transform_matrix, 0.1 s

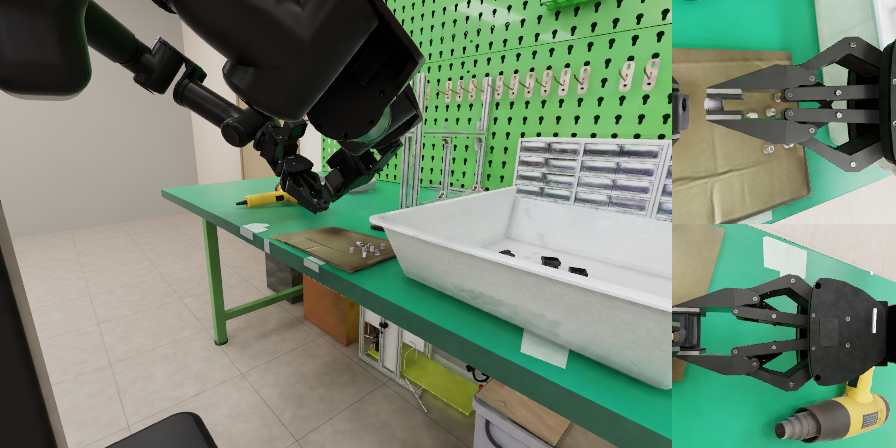R 467 -46 103, 8 76 -64, 99 4 17, 8. L 467 -6 74, 12 -78 -61, -98 -2 -18, 26. Camera -11 -660 255, 60 75 -27, 78 -63 0
right matrix: -0.150 0.985 0.082 0.467 0.649 0.035 0.760 -0.046 0.746 0.167 -0.644 0.103; gripper: 0.008
left matrix: -0.127 -0.984 0.122 0.467 -0.620 -0.017 -0.784 -0.006 0.774 -0.175 -0.609 0.074; gripper: 0.026

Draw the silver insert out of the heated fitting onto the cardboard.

right matrix: -0.132 0.988 0.078 0.467 0.688 0.035 0.725 -0.057 0.713 0.149 -0.685 0.108; gripper: 0.000
left matrix: -0.127 -0.984 0.122 0.467 -0.621 -0.017 -0.784 -0.006 0.773 -0.176 -0.609 0.074; gripper: 0.000
